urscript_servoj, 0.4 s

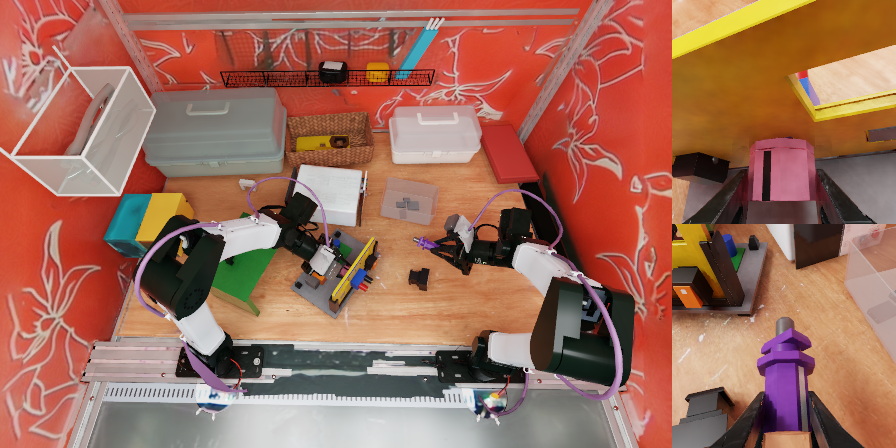R joints -13 78 34 -26 -56 -61, 266 -218 83, 36 78 -52, 88 -46 -8, 21. L joints -32 100 53 -24 53 94, 211 17 67, -26 -78 -56, -77 52 -37, 33. Camera -117 12 845, 51 3 -86, 2 -100 -2
servoj([-0.2209, 1.3671, 0.6015, -0.4515, -0.9857, -1.0645]) # right
rq_move(196) # right
servoj([-0.5587, 1.7440, 0.9175, -0.4250, 0.9322, 1.6466]) # left
rq_move(164) # left

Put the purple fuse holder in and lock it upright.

servoj([0.1038, 1.0300, 0.3459, -0.2009, -1.0732, -0.0170]) # right
rq_move(255) # right
rq_move(255) # left
